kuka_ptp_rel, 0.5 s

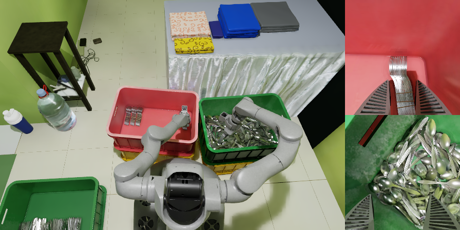R joints 56 -60 -122 -103 84 -67 10, 464 -303 190, 3 4 -100, 69 -72 -1, 119. L joints -9 -25 -58 -1 48 25 25, 690 -26 49, 55 -3 -84, -4 -100 1, 55. Camera -197 41 1481, 54 1 -84, 3 -100 1

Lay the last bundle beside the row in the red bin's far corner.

L: PTP_REL {A1 3.05, A2 -0.03, A3 3.34, A4 0.17, A5 -1.15, A6 -5.26, A7 -0.41}
L: GRIP(56.3)
